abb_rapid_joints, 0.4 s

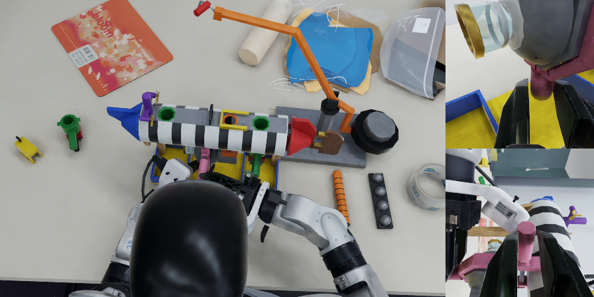R joints -26 -35 17 -9 -45 -42 9, 266 12 150, 36 93 1, -1 -1 100, 14. L joints -18 12 -11 -4 -6 11 -21, 343 14 61, 78 -61 -11, -62 -79 -2, 18. Camera -101 -28 893, 50 1 -87, 3 -100 0
T_ROB_R: MoveAbsJ [-25.9,-35.2,16.7,-8.7,-44.9,-41.6,8.6], vmax, fine, tool0;
T_ROB_R: g_MoveTo 13.8;
T_ROB_L: MoveAbsJ [-18.4,11.5,-11.1,-3.6,-6.1,10.6,-21.4], vmax, fine, tool0;
T_ROB_L: g_MoveTo 18.2;

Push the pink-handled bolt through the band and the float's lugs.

T_ROB_R: MoveAbsJ [-27.7,-35.2,16.8,-6.1,-44.0,-42.6,8.2], vmax, fine, tool0;
T_ROB_R: g_MoveTo 7.2;
T_ROB_L: g_MoveTo 15.3;
